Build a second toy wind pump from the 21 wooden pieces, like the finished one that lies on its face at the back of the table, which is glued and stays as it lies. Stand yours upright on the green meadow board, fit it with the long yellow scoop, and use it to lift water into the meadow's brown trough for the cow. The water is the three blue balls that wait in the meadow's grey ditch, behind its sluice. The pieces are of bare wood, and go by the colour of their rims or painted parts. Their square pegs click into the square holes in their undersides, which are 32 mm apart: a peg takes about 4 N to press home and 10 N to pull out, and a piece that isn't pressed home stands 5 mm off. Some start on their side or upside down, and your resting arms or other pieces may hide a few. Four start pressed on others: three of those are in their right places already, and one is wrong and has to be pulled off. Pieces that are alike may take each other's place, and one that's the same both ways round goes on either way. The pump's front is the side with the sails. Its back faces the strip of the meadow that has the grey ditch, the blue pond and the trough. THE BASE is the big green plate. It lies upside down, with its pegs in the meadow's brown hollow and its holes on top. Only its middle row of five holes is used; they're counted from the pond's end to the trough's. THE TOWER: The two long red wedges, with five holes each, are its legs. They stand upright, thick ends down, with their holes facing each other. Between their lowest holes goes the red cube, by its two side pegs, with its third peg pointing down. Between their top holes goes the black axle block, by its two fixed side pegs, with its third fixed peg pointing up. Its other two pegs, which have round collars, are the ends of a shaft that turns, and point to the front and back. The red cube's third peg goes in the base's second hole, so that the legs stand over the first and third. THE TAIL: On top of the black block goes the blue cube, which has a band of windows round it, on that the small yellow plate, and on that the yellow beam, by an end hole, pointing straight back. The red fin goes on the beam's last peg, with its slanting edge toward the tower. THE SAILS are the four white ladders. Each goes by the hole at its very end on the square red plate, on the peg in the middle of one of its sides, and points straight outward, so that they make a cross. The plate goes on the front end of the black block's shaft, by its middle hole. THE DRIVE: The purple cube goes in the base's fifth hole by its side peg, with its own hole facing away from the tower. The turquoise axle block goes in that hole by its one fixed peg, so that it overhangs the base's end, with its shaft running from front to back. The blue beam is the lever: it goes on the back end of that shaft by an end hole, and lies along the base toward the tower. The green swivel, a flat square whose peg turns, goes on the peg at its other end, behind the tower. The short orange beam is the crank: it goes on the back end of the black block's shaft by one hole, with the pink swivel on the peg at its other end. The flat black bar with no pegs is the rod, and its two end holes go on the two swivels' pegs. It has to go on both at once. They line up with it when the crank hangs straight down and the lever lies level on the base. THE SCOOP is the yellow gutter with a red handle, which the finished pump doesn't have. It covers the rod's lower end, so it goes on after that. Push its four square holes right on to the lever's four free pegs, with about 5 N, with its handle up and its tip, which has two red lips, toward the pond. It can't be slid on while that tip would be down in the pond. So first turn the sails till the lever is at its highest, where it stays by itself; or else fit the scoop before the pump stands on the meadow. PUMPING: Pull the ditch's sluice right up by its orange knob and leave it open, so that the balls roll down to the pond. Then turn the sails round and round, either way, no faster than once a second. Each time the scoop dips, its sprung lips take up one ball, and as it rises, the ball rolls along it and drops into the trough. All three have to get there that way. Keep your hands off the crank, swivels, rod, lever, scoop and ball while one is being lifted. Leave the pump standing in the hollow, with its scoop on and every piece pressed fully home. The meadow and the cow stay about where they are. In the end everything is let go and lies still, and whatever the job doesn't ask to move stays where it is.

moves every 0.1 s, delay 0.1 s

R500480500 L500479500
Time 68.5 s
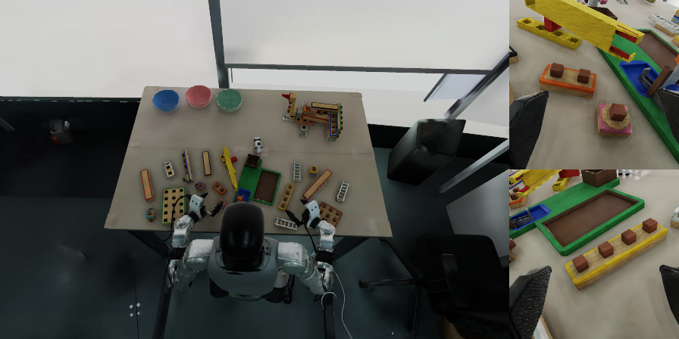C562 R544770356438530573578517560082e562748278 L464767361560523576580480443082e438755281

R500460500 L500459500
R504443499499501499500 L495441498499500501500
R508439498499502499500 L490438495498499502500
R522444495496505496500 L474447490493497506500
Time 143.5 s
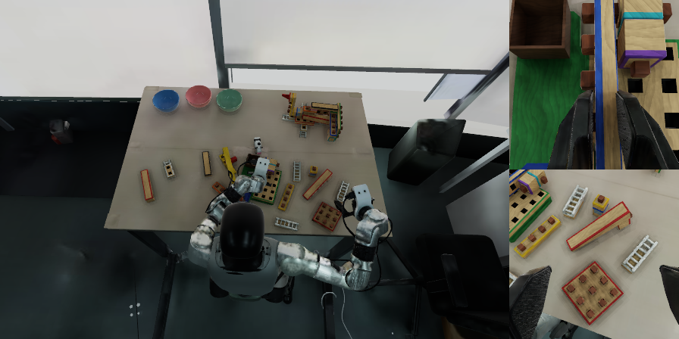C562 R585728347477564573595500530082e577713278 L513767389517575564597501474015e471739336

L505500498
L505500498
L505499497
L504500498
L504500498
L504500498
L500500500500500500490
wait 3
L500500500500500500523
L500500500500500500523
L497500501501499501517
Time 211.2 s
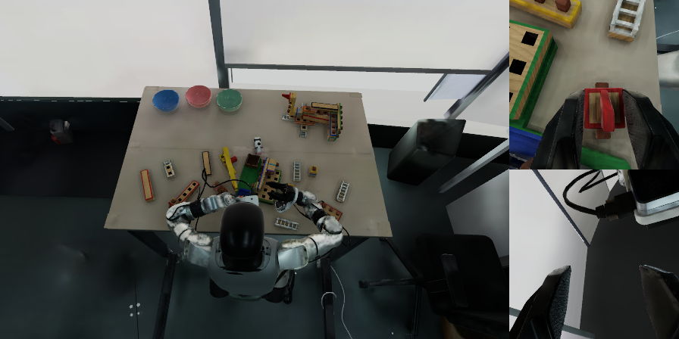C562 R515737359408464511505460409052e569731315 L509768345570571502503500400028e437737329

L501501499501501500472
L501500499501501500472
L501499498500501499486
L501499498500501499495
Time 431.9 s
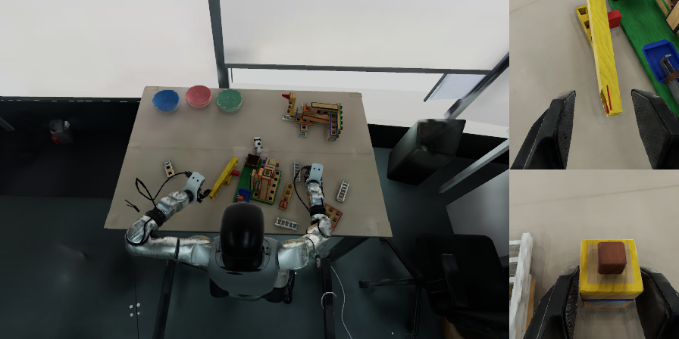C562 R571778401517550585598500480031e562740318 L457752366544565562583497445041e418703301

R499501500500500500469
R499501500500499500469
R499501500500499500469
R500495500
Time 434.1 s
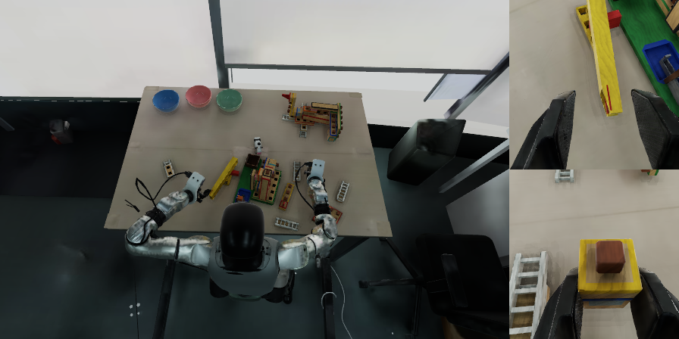C562 R569767400512549586599498487031e567735316 L457752366544565562583497445042e418703301

R464466486499477502490
R464465485499476502490
R465466485499477502490
R466465485500477501490
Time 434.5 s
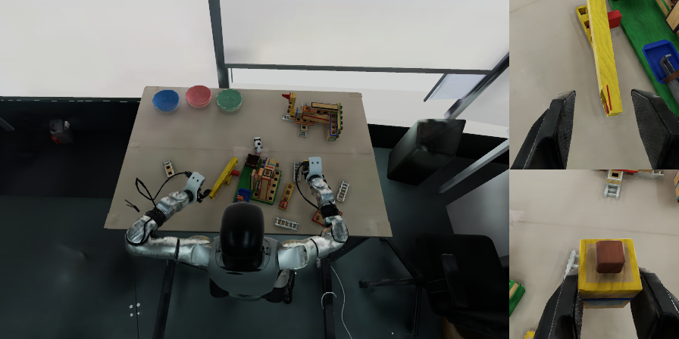C562 R558754395488550586599499515031e572727312 L457752366544565562583497445042e418703301

R466465485500477501490
R467467485500477502490
R468468485499477502490
R470470484499478501490
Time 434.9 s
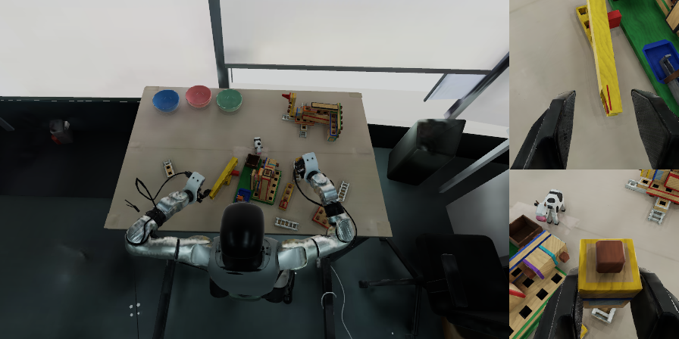C562 R546741391463548579591499542031e574720312 L457752366544565562583497445042e418703301

R471473484499478501490
R471478483498478500490
R472478484499478500490
R475480484499479500490
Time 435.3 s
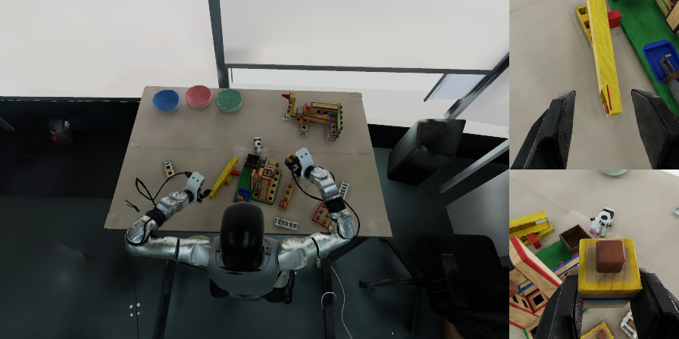C562 R534730386441548565574500567031e574715315 L457752366544565562583497445042e418703301

R476481485499479500490
R476482486499479500490
R474484486499479500490
R478488488498482499490
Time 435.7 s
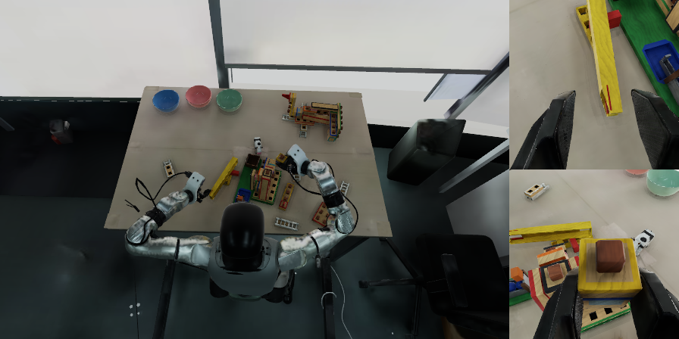C562 R523722380425547547553500585031e571711318 L457752366544565562583497445042e418703301

R483491490498485499490
R488494493498489500490
R490496495499492500490
R492500497500493500490
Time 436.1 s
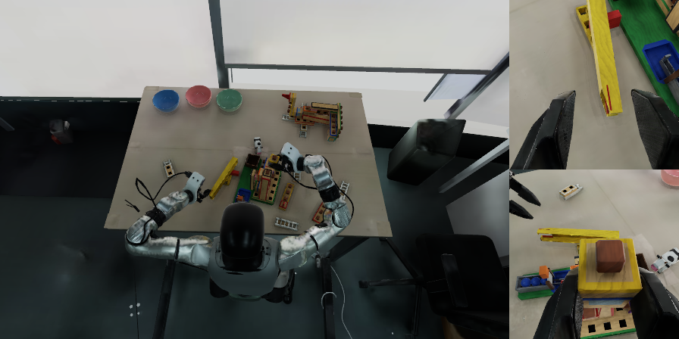C562 R517719377419548533538500592031e569709322 L457752366544565562583497445042e418703301

R493504498500495500490
R494506499500496501490
R495506498500496501490
R495506498500495500490
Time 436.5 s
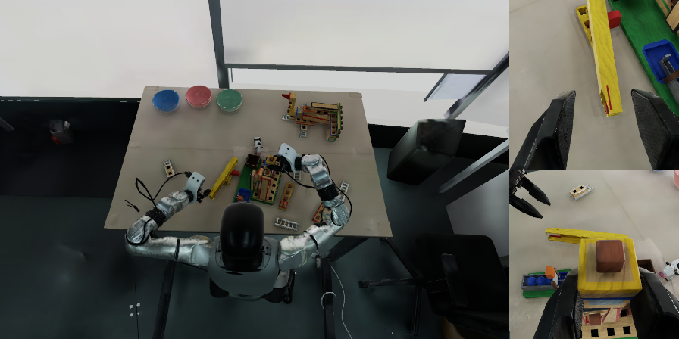C562 R515720376417548529533500594031e568710323 L457752366544565562583497445042e418703301

R494506498500496500490
R496504500
R499502501
hold
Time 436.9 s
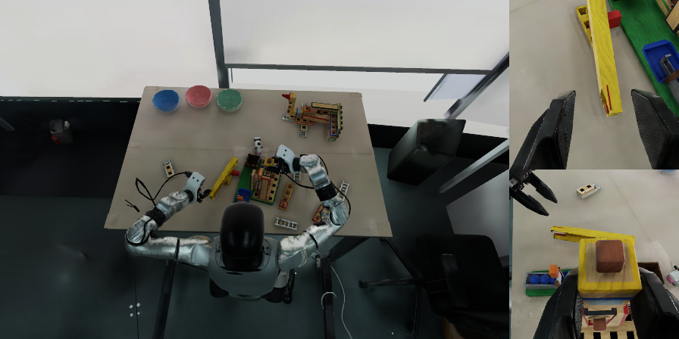C562 R513722375416548526529500596031e568711324 L457752366544565562583497445042e418703301

hold
hold
hold
hold
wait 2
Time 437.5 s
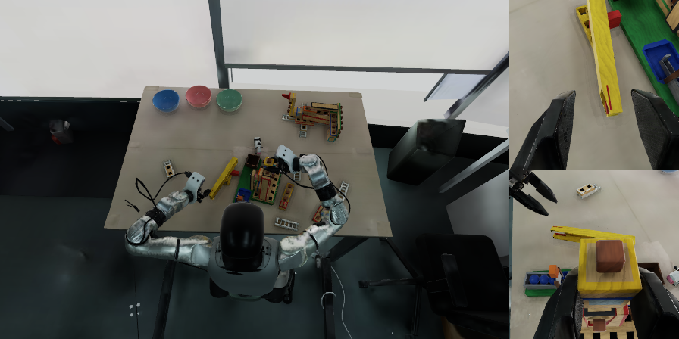C562 R513722375416548526529500596031e568711324 L457752366544565562583497445042e418703301

hold
hold
R499503499
R499505498501499500490
R499507498
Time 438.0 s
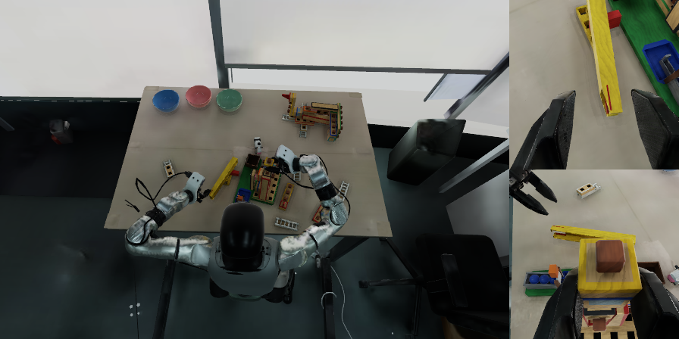C562 R513723375416548525529501596031e568712323 L457752366544565562583497445042e418703301

R499505498
R500505499502500499490
R500505499
R500504500
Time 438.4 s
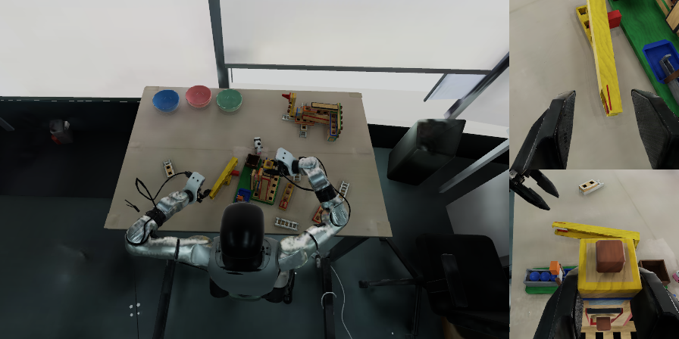C562 R513726374416548525528500596031e568713323 L457752366544565562583497445042e418703301

R500503500
R500502500
R500502500
R500501501
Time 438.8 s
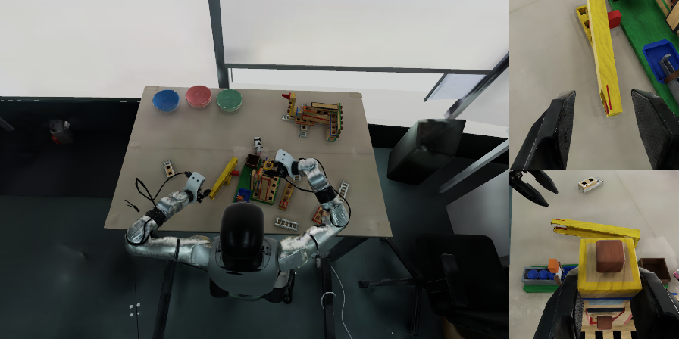C562 R513728374416548525528500596031e569714322 L457752366544565562583497445042e418703301

R501500501
R501501500
R500502500
R500502500
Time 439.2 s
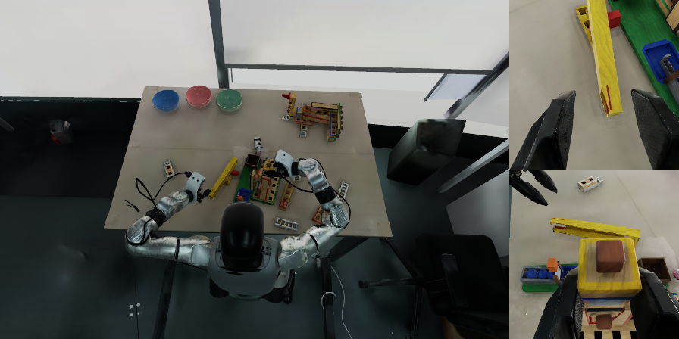C562 R513728374416548525528499596031e569714322 L457752366544565562583497445042e418703301

R501503500
R501504500
R500503500
R501505500
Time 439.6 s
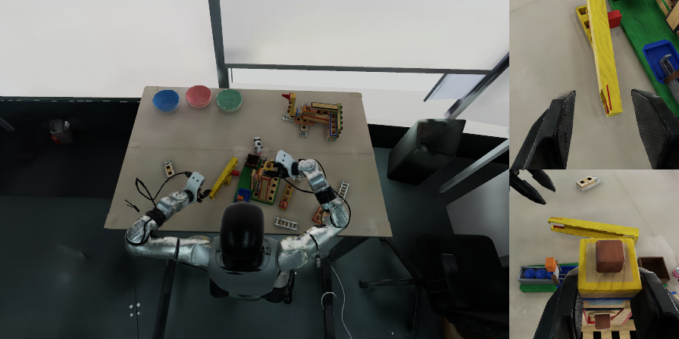C562 R513729375416548526529499596031e569715322 L457752366544565562583497445042e418703301

R501506500499500499490
R501508500
R502510500498501498490
R502512500497501498490
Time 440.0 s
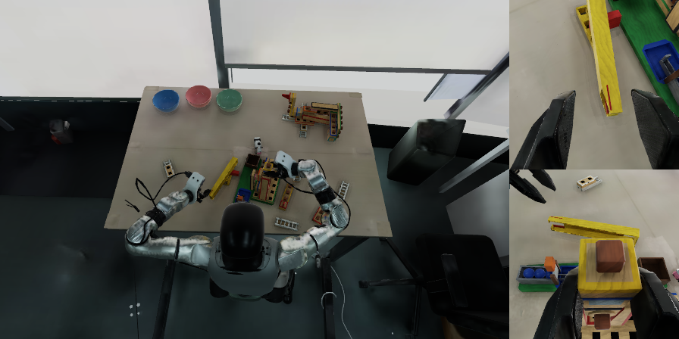C562 R513730375416547525528498596031e569715322 L457752366544565562583497445042e418703301

R502513500496501498490
R503514500496502498490
R504515500496502497490
R504515500496502497490
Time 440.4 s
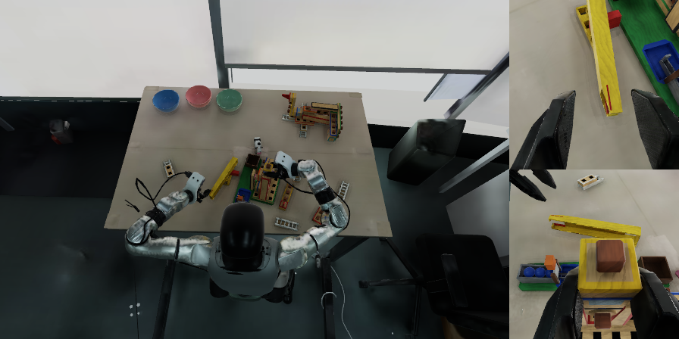C562 R513731375416548525527499596031e569716322 L457752366544565562583497445042e418703301

R505518500495503496490
R505520500494503495490
R505520500494503496490
R500500500500500500490
R500500500
R500503500
R501503500
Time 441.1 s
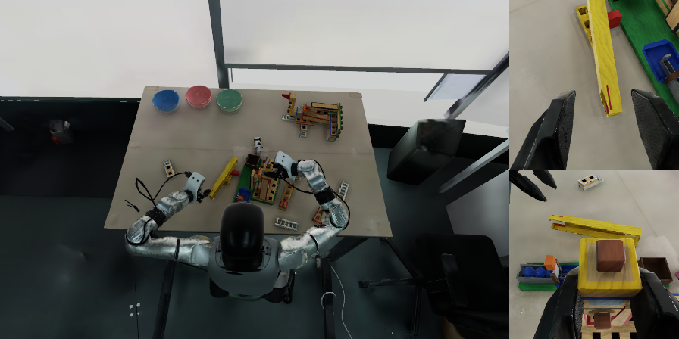C562 R513731375415548524527499596031e569716322 L457752366544565562583497445042e418703301

R501503500
R501503500
R501503500499501499523
R501503500499501499523
R501502500499501499519
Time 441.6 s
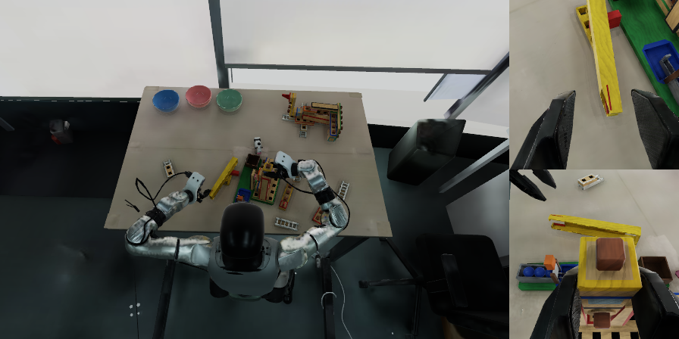C562 R514732375416549525528500596049e569716322 L457752366544565562583497445042e418703301

R499498500
R499498500
R499497500
R499498500
R506487498 L514497496504507498485
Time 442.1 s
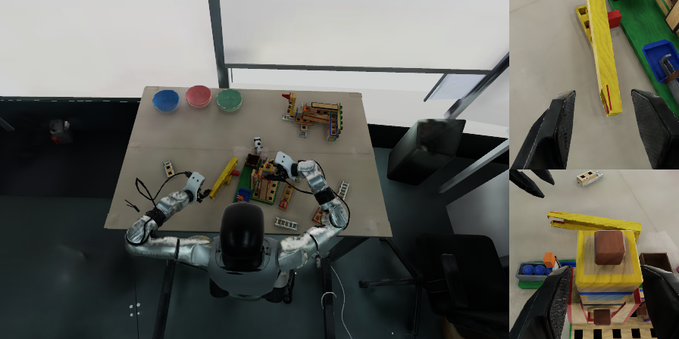C562 R513732375416549525528500596051e569715322 L457752366544565562583497445042e418703301

R513476497501500501500 L527494493508513496485
R522476491500505505500 L538493490511517495492
R528483487498510509500 L541493490511517494500
R522490487498509509500 L534495491508513495500
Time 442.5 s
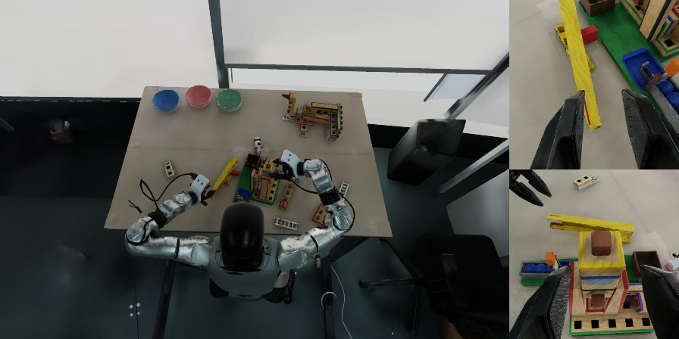C562 R522727372417547530535501594051e572713317 L468750363558556560573498432028e418704301

R515490489500508510500 L533496491506509495500
R514493490501509510500 L536497491505506495500
R518495489500511510500 L542497490505507494500
R509492492501507507500 L529498492503505497500
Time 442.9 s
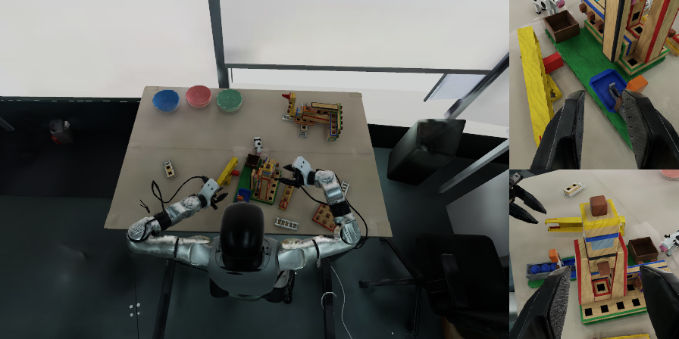C562 R529727368418540540547507588051e577711306 L480748360567547557566498425028e418710305

R509493493502507507500 L528499493503503497500
R514498493502509508500 L532499492502502496500
R519501491501512509500 L541499489502503494500
R510492496504508507500 L527501492502502497500
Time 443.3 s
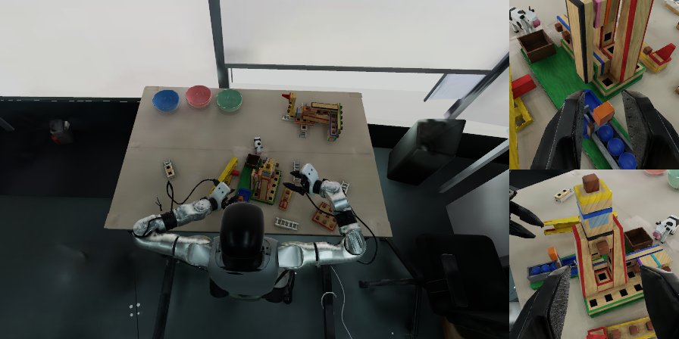C562 R535731364422537550558513581051e578708297 L492747357572540557563495423028e419719311

R509490497506508506500e501500483 L527502492502501498500
R514496497507510505500e505521478 L532501492502501497500
R523506494505513503500 L541499489501502495500
R514499497506508500500 L526501492
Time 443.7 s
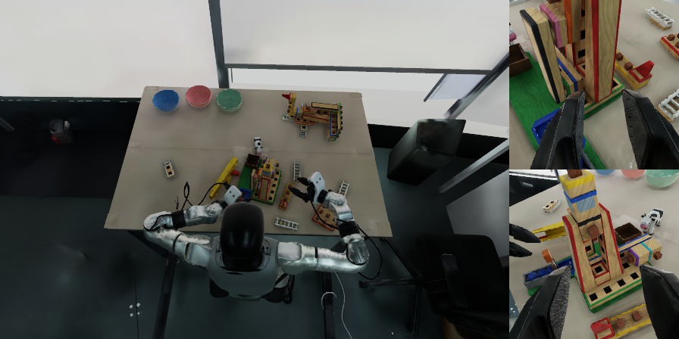C562 R541731362426528561567515573051e578709289 L503747355575535556562493422028e424729318

R516512496503508497500 L526502492501500498500
R519523496502510495500 L531502492502499497500
R524532494503513495500 L542500490502500495500
R516522496503509495500 L525501496
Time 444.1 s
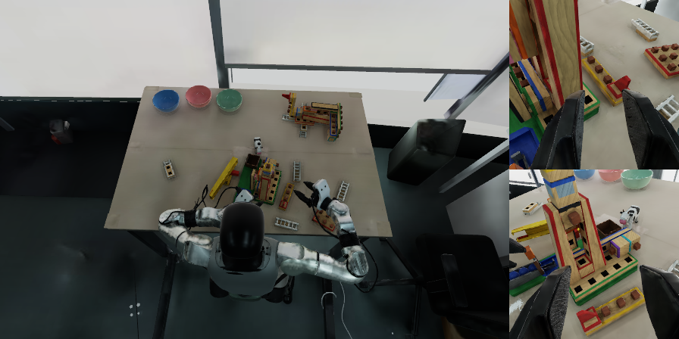C562 R547737360435528571576510565051e578716282 L515747351576531557562489423028e434738325

R515525495502508494500 L525502497501496500500
R517531495501509493500 L530503497501494500500
R521539493501511493500 L541502493500494498500
R515529495500507494500 L525504498501494501500
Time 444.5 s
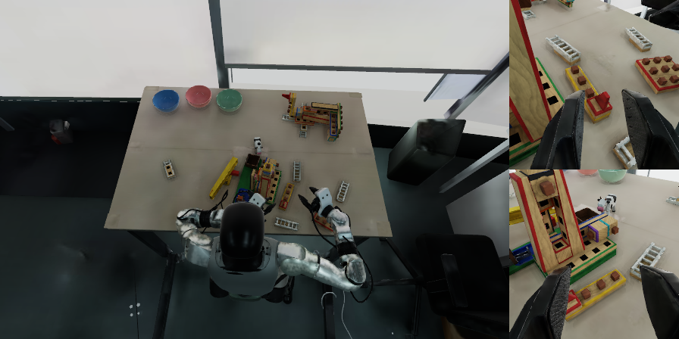C562 R553746359446529579583503556051e577720278 L526748350573530561567487427028e448745329

R508517496499503496500 L521505501500490504500
R503508496 L520507504498485507500
R502505497 L519507504496483508500
R501504497 L508511508496481512500
